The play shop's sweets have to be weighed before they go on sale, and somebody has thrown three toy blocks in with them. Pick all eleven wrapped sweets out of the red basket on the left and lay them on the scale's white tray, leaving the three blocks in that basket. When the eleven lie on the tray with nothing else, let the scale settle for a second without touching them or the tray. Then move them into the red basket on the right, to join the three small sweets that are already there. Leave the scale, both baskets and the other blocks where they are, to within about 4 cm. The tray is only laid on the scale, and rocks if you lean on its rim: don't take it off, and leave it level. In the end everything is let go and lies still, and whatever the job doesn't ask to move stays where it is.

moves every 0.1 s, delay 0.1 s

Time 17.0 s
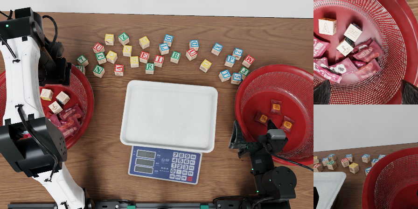C569 R579682307494506600599509505101 L435684334500600500600500501071

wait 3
L494502498500503500500
L486504497500506500500
L468510494500518500505
L451516490500528500505
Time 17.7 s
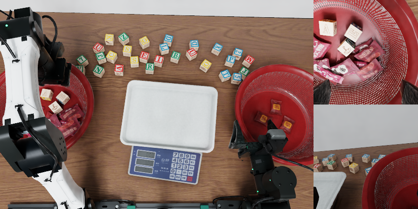C569 R579682307494506600599509505101 L433684334500600500600500496071

L440522488499539500509
L439526486497547500506
L447525487497546499506
L452521490499542499500
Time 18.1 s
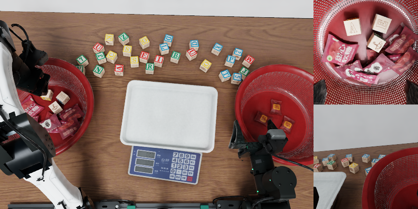C569 R579682307494506600599509505101 L415689331500600500594500465080

L465513495501531500500
L474506499502523500500
L486502501502514500500
L491501501502507500500
